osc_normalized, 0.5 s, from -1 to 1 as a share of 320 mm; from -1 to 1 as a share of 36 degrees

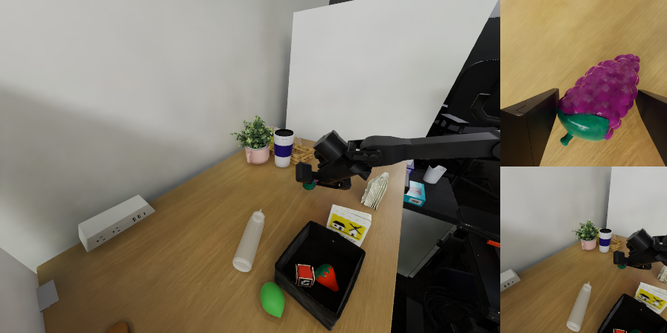R 635 26 268, 61 -29 -74, -69 -65 -31, 56. Camera 491 538 652, 54 -66 -53, -79 -61 -4

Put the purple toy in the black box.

[-0.006, 0.025, 0.012, -0.041, 0.036, 0.101, -0.15]
